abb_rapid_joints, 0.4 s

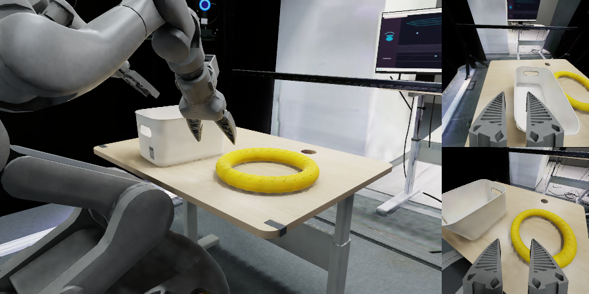R joints -91 -24 -4 -143 10 -75 16, 433 -142 118, 58 31 -75, 48 -88 0, 84. L joints 94 18 -7 -151 -54 75 34, 456 197 198, 74 -11 -66, -11 -99 4, 60. Camera -164 -785 353, 66 69 -28, 72 -69 0
T_ROB_R: MoveAbsJ [-91.1,-24.4,-3.9,-143.1,9.6,-75.2,16.5], vmax, fine, tool0;
T_ROB_R: g_MoveTo 84.2;
T_ROB_L: MoveAbsJ [93.9,17.7,-7.2,-151.1,-53.7,75.1,34.4], vmax, fine, tool0;
T_ROB_L: g_MoveTo 59.6;

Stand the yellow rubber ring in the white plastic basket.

T_ROB_R: MoveAbsJ [-87.9,-24.0,-7.3,-137.5,8.5,-72.7,15.8], vmax, fine, tool0;
T_ROB_R: g_MoveTo 85.1;
T_ROB_L: MoveAbsJ [94.4,20.1,-7.2,-150.5,-57.3,72.8,37.0], vmax, fine, tool0;
T_ROB_L: g_MoveTo 60.4;
